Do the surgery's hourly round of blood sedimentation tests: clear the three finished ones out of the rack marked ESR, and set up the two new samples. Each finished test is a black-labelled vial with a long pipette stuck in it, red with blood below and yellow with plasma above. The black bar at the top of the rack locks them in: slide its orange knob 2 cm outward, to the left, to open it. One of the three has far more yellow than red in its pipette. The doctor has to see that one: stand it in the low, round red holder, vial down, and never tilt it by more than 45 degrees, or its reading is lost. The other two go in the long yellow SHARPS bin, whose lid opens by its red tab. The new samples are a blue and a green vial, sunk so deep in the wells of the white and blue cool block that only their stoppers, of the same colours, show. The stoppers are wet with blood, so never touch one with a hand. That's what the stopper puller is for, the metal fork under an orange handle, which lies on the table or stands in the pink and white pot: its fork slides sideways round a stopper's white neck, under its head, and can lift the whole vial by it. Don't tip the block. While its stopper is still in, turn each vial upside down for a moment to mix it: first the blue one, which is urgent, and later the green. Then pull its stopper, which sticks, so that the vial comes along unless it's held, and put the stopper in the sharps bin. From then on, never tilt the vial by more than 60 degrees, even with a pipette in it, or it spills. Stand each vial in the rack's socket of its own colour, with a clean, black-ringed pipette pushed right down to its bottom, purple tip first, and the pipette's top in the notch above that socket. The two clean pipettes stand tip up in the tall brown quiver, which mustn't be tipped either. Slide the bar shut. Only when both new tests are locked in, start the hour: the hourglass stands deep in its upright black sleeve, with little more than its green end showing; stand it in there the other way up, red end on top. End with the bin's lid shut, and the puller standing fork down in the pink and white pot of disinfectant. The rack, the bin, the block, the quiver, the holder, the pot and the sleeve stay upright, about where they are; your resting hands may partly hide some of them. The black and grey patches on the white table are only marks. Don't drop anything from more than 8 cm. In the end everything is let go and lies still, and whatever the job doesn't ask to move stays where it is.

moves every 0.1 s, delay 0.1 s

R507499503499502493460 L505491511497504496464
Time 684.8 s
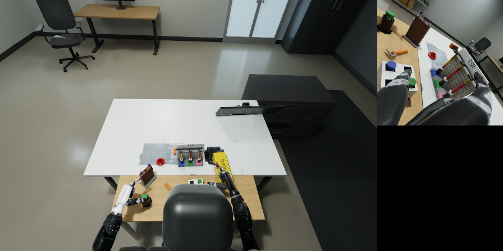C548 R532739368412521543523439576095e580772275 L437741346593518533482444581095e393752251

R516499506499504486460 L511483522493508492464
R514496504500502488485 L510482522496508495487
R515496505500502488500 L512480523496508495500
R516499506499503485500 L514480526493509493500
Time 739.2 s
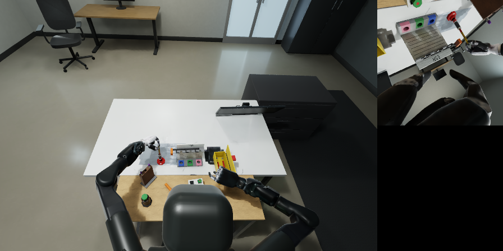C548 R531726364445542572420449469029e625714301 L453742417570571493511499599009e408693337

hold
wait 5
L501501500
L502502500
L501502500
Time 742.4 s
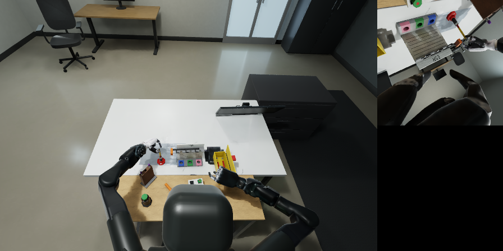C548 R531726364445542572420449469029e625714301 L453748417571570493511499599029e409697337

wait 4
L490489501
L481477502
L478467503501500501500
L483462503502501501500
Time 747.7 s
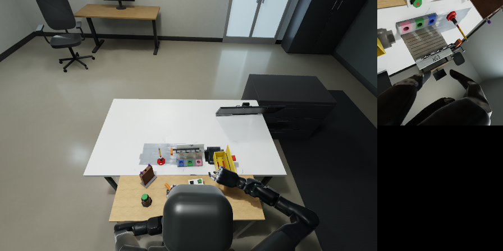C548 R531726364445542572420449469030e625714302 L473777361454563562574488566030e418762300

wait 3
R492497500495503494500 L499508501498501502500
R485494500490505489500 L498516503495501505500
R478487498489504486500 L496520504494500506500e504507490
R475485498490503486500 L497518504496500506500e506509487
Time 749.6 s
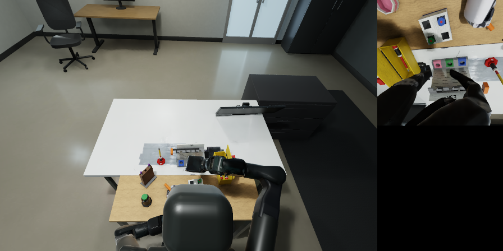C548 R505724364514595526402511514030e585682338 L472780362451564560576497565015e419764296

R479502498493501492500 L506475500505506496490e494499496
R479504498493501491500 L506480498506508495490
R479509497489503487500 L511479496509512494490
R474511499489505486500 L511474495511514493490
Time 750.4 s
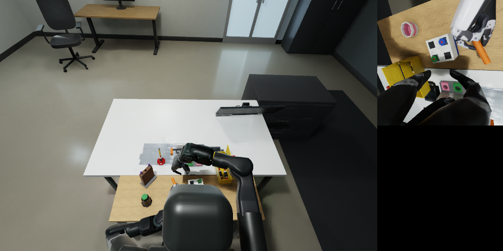C548 R492731364546588491413547517030e551675343 L482761359486551585591472532015e409759296

R487504497498500497500 L514472498513515497490e492495498
R495502496e492487495 L512475498512513498490e494497496
Re496483495 L507478499511510498490
R501497503 L506483499509508499490
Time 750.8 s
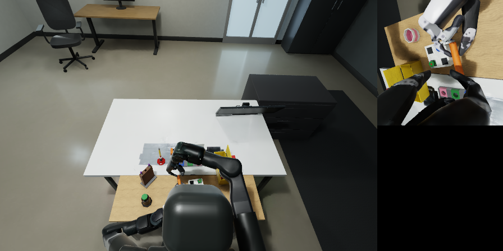C548 R488733363549586489415550515030e543674342 L488751357507537593593464508015e406757296

R500496502 L503490500505504500490
L504490500505504500490e503505493
L504489499505505500490e504507490
Re497489496 L502491500504503500490
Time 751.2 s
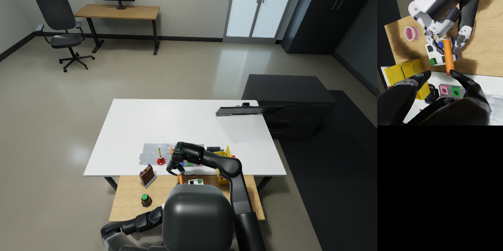C548 R488732363549586490415550515030e542671341 L489746357514530595593463498015e406756296

Re497488496 L503494500504503500490
R501499502 L504493499504503500490
L503492499504503500490e504505494
L503490499505504499491e505506493
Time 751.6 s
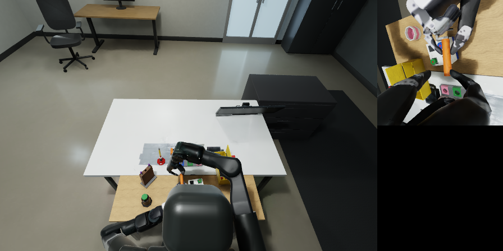C548 R488732363550586490415551515030e542669341 L491744357518526595593464492015e406757295

L501494501503502499491
L500498500
hold
hold
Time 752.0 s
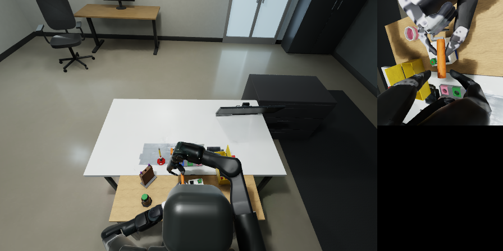C548 R488732363549586490415550516030e542669341 L491743357520524595593464490015e407758294

hold
R505508499499499499500
R510516499
R513521500499498499500
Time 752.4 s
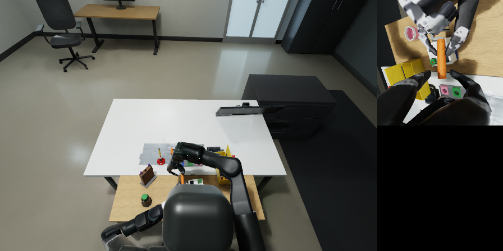C548 R489734363549586490415550514030e542669341 L491743357520523595592463489015e407759294

R515523500499498498500 Le505507492
R510515500 Le505507492
R504507499
R501502500500500500468
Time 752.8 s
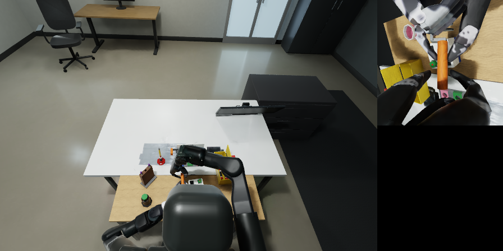C548 R493739363551585490415552512030e545672342 L491743357520523595592463489015e408760292

R500501501500500500468
R501501501500500500491
R501501500500500500490 L500502501
R501500500500500500490 L499502501
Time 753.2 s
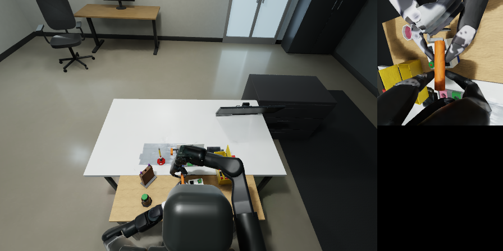C548 R492739363550586490415551512015e545672342 L491742356521522595592463489015e408760292

L499502501
hold
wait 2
L500501500499500500525
L500501500499500500525
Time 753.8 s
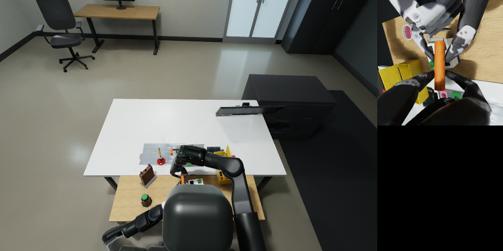C548 R492740363550586490415551512015e545672342 L491742357521522595592463489015e408760292

L500500500500500500515
L500498500500500500505
hold
hold
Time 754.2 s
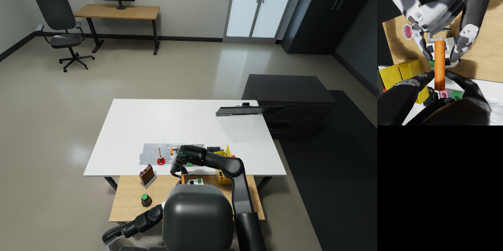C548 R493739363550586490415551512015e545672342 L491743357520523595593464489029e408760292

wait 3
L497491491
L493483483
R514501503503497501490 L492480476
R529502507505494501490 L492483475
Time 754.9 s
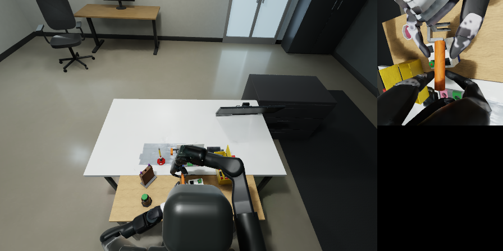C548 R494740363551586493415551511015e548672342 L489738352520524595593464490029e405759290

R539501510506494503490 L492484474499501500500
R528500508504497502490 L495489483
R528501507504496503490 L488489486501505503508
R531504509507493504490 L480489487500508507508
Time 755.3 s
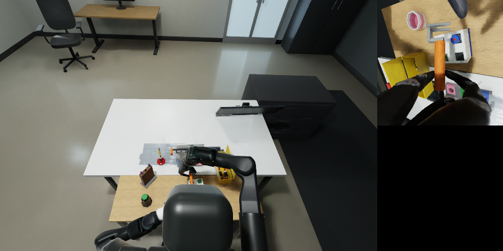C548 R505740366549587504413549508015e560670342 L486734345522526594593465488032e398754287

R536506506507493505490 L474486486502509508505
R537508508509493506490 L470483491502511510500e456450493
R534510508511492508490 L466482496501513511500
R522508503507495506490e536510494 L474485500502507509500
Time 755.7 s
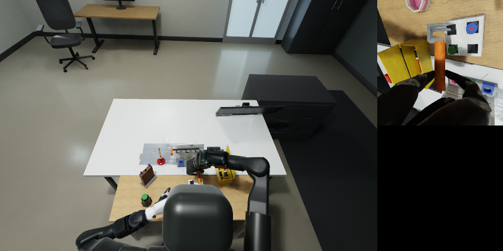C548 R517743370541588524409542503015e574671340 L475729340535530589593475472034e384738286

R518508500506497506490 L479483510502507508500
R514507502509495508490 L481480517500512508500
R510506498507495508490 L480477519503509508500
R510504499507496507490 L489476525504506505500e497479515
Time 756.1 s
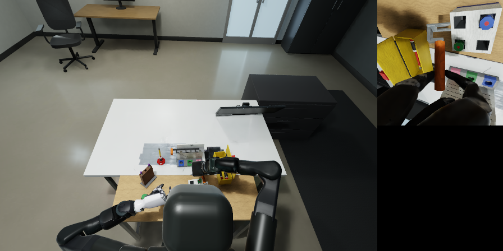C548 R523746370534587536407536501015e585674337 L467723346541535584591485462034e376722289

R506502499508496508490 L499476529502508503500e505491524
R506502498508496508490 L502474532502508502500
R506502497508496508490 L506473533503507500500
R505501496508496508490 L510473533503507499500
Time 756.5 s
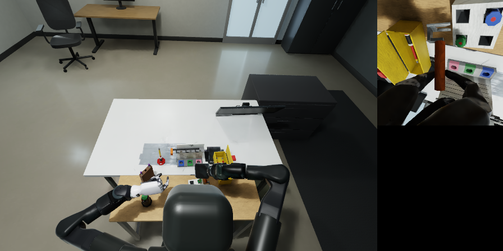C548 R524746371523584550404527499015e593677334 L467716356549536579587487452034e378717298

R505501496508497507490e519507491 L512474532503507499500
R504501497505499505490e512503494 L509482520503504499500
R504499495508498506490 L506491508
R503496494513496509490 L504498500
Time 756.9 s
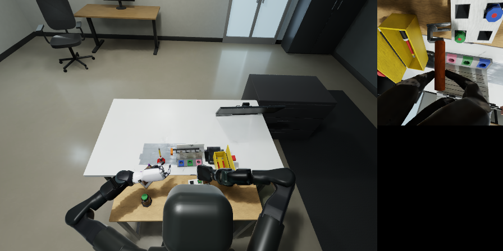C548 R525744371514577562402520498015e600681331 L469709366553533578585487448034e382716306

R503498488514495510490 L502500498
R504501487514496509490 L502500498
R500504483513497509490e520540488 L502500499
R497506482513498509490e517549488
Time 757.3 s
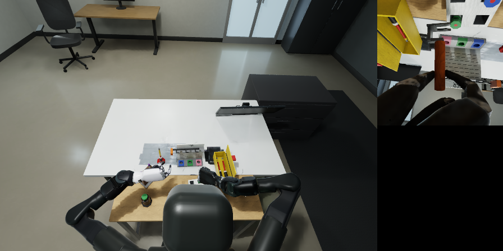C548 R524741368501560580401509494015e606689327 L470709365553533578584487448034e382716307

R494512479512498509490
R493518479509498507490 Le499494501
R493517483505499505490e503545490 Le499494501
R494517487e502541490
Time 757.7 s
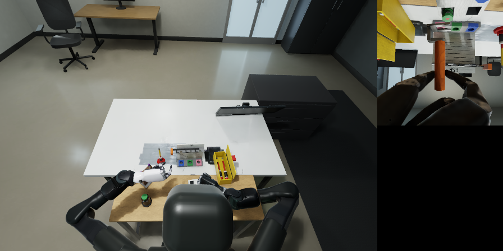C548 R522743363494544590400502493015e609703324 L471710365554534577584487447034e382715307

R495515492499500502490 L499498500
R496513494
R496511496500499501490e500525491
R496510497e501527490
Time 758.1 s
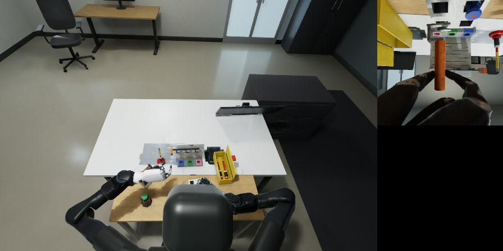C548 R520747361494543590400501492015e609713321 L470709365554534577584487447034e382715307

R497511497500500502490
R495511495
R496507496
R497503497e499508497
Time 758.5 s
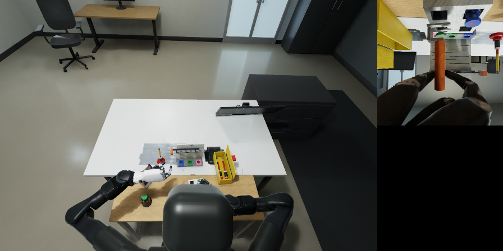C548 R520750361494543590400500493015e610719319 L470709365554534577584487447034e382715307

R497500498e499506498
R497499499
R497499499
R497499499
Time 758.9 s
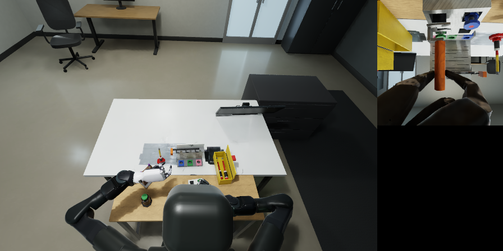C548 R520750361493543590400500493015e609721318 L470709365554534577584487447034e382715307

R498499499
hold
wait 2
R494504499501498499490
R489508498502497499490
